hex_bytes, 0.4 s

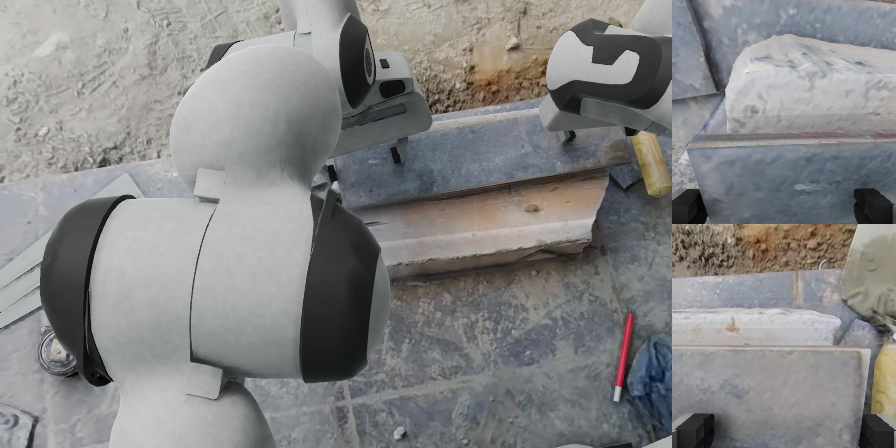R 358 945 425, -9 98 -15, 98 11 15, 78. L 37 950 379, 24 85 -46, 96 -14 24, 78. Camera 1059, 0 96 30, 100 0 0

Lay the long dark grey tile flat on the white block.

81F82389C7F97FC80D0008527F5886800800800002
